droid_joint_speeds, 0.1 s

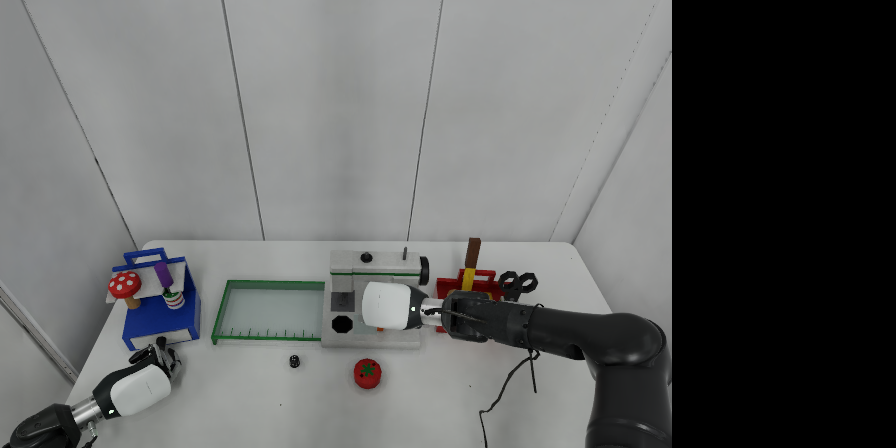R joints -73 -39 105 18 -48 -4 -23, 535 -85 73, 26 -1 -97, 3 100 0, 31, tips -60 126 174, -54 180 166, -41 122 106, -59 127 97, -85 124 93. L joints -9 50 -19 30 124 8 59, 468 388 37, 92 19 -34, 20 -98 -1, 37, tips -5 124 186, -6 181 181, 5 124 115, 24 130 113, 45 130 116. Camera 9 5 828, 74 1 -67, 0 -100 -1

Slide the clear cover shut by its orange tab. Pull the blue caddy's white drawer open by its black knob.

[0.16, 0.13, 0.00, 0.22, -0.03, 0.05, -0.03, 0.62, 0.000, 0.000, 0.000, 0.000, 0.000, 0.000, 0.000, 0.000, 0.000, 0.000, 0.000, 0.000, 0.000, 0.000, 0.000, -0.25, -0.10, -0.06, 0.41, 0.03, 0.04, 0.19, 0.53, 0.000, 0.000, 0.000, 0.000, 0.000, 0.000, 0.000, 0.000, 0.000, 0.000, 0.000, 0.000, 0.000, 0.000, 0.000]
